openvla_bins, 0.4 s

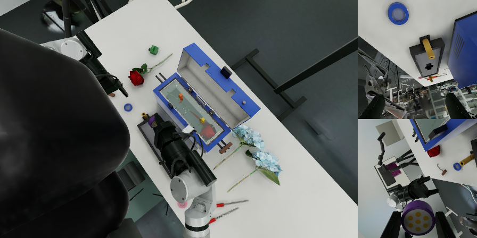R -79 19 590, -50 -68 54, -18 69 70, 45. L -279 -91 742, 40 66 63, 90 -43 -12, 82. Camera 894, 0 -22 -98

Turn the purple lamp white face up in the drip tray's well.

128 128 128 128 128 128 104 127 127 133 132 126 127 240
